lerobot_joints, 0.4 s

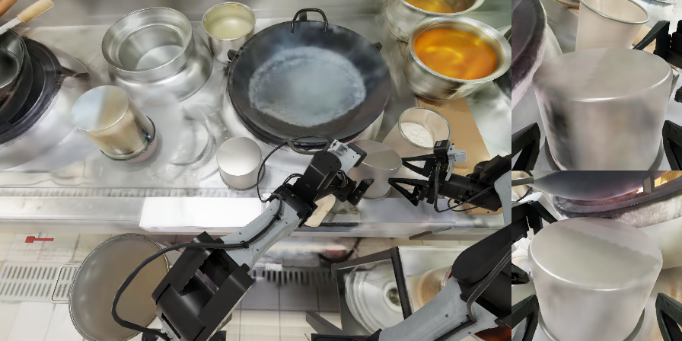R joints -38 134 108 -81 -70 -88, 419 -340 125, 50 80 -33, 74 -59 -32, 96. L joints -42 122 82 16 15 -8, 421 -222 126, 48 -78 -40, -77 -60 24, 97. Camera 152 -2 709, 42 5 -91, 2 -100 -5
{"right_j1.pos": -38.3, "right_j2.pos": 133.6, "right_j3.pos": 107.5, "right_j4.pos": -81.2, "right_j5.pos": -69.5, "right_j6.pos": -88.3, "right_grip.pos": 98, "left_j1.pos": -41.7, "left_j2.pos": 122.4, "left_j3.pos": 81.8, "left_j4.pos": 16.3, "left_j5.pos": 15.3, "left_j6.pos": -8.3, "left_grip.pos": 99}

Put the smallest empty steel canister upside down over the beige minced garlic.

{"right_j1.pos": -37.8, "right_j2.pos": 135.7, "right_j3.pos": 105.7, "right_j4.pos": -80.5, "right_j5.pos": -71.6, "right_j6.pos": -87.0, "right_grip.pos": 98, "left_j1.pos": -41.8, "left_j2.pos": 124.3, "left_j3.pos": 84.1, "left_j4.pos": 15.6, "left_j5.pos": 16.1, "left_j6.pos": -9.4, "left_grip.pos": 100}
